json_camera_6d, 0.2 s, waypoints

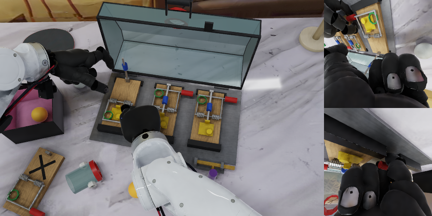R -66 44 749, -22 26 94, -19 93 -30, 15, tips -51 -117 189, -40 -139 195, -50 -116 104, -25 -109 113, -14 -107 107. L -149 -65 721, 72 53 44, 3 -67 74, 72, tips -44 94 214, -29 179 219, -23 116 122, -2 109 119, 11 106 111. Camera 698, -4 -48 -88
{"right": {"position": [-0.066, 0.044, 0.749], "rotation": [0.957, 0.246, 0.156, -0.191, 0.933, -0.305], "gripper": 0.015, "thumb": [-0.051, -0.117, 0.189], "index": [-0.040, -0.139, 0.195], "middle": [-0.050, -0.116, 0.104], "ring": [-0.025, -0.109, 0.113], "little": [-0.014, -0.107, 0.107]}, "left": {"position": [-0.149, -0.065, 0.721], "rotation": [-0.692, 0.523, 0.498, 0.032, -0.667, 0.745], "gripper": 0.072, "thumb": [-0.044, 0.094, 0.214], "index": [-0.029, 0.179, 0.219], "middle": [-0.023, 0.116, 0.122], "ring": [-0.002, 0.109, 0.119], "little": [0.011, 0.106, 0.111]}}

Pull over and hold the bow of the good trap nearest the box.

{"right": {"position": [-0.068, 0.042, 0.749], "rotation": [0.957, 0.245, 0.158, -0.190, 0.935, -0.298], "gripper": 0.000, "thumb": [-0.049, -0.119, 0.188], "index": [-0.039, -0.136, 0.193], "middle": [-0.050, -0.116, 0.104], "ring": [-0.025, -0.109, 0.113], "little": [-0.014, -0.107, 0.107]}, "left": {"position": [-0.150, -0.065, 0.722], "rotation": [-0.692, 0.524, 0.497, 0.031, -0.666, 0.745], "gripper": 0.074, "thumb": [-0.044, 0.094, 0.214], "index": [-0.029, 0.179, 0.219], "middle": [-0.023, 0.116, 0.122], "ring": [-0.002, 0.109, 0.119], "little": [0.011, 0.106, 0.111]}}
